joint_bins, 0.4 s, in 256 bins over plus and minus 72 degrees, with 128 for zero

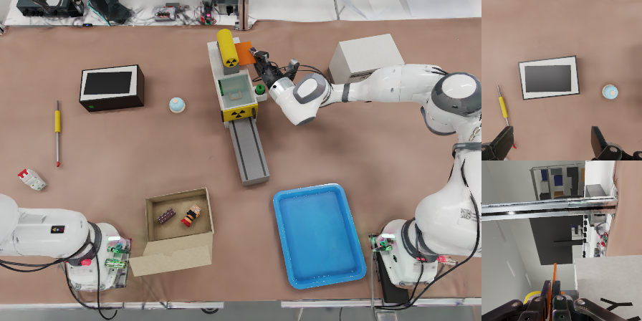R joints -19 83 67 -96 160 129 -144, 688 -21 176, 84 54 4, 1 4 -100, 3. L joints -1 2 -2 -90 2 97 -3, 591 510 461, 6 2 -100, 0 -100 -2, 84. Camera -86 18 1053, 35 1 -94, -1 -100 -1

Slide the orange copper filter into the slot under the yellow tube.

128 128 128 128 128 128 128 0 128 128 128 128 128 128 128 255
